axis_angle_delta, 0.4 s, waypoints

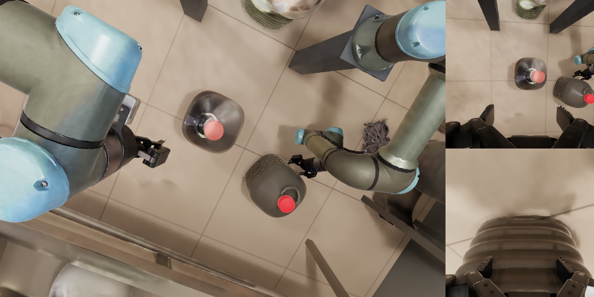R -515 -508 136, -51 22 -83, -36 -93 -2, 88. L -461 170 988, 0 -12 -99, 0 -99 12, 87. Camera -314 85 1531, -18 -14 -97, 43 -90 5

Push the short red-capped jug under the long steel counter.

right position: -2.7 0.5 1.3; rotation: -0.18 0.94 -0.29 1.8; gripper: 8.8
left position: 0.0 -0.1 0.0; rotation: 0.55 -0.77 0.32 0.1; gripper: 8.7
